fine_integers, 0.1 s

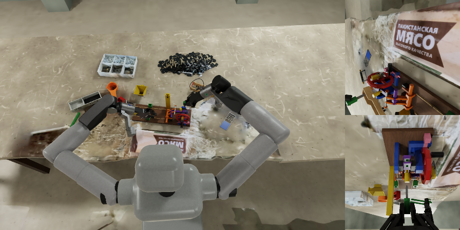R 481 -120 178, 12 63 -77, -98 20 1, 10. L 436 72 128, 9 -75 -65, -3 65 -76, 19. Camera -122 -22 1145, 48 -1 -88, -5 -100 -1
48117,-11957,17757,-16036,19769,5911,1024,43582,7181,12790,-1052,27937,-12769,1942

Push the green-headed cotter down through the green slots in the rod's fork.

47775,-12701,14888,-16625,19946,5305,0,43585,7183,12788,-1066,27935,-12777,1830
